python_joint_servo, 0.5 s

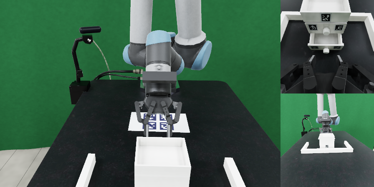R joints -213 -70 156 -210 -71 -27, 438 -27 67, 62 -1 -79, -1 -100 0, 50. Camera 988 -61 444, -91 -2 -42, -3 100 0
arm.servo_j([-3.718, -1.228, 2.731, -3.659, -1.233, -0.464])
arm.gripper.move(0.050)

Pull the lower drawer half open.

arm.servo_j([-3.746, -1.324, 2.766, -3.587, -1.217, -0.489])
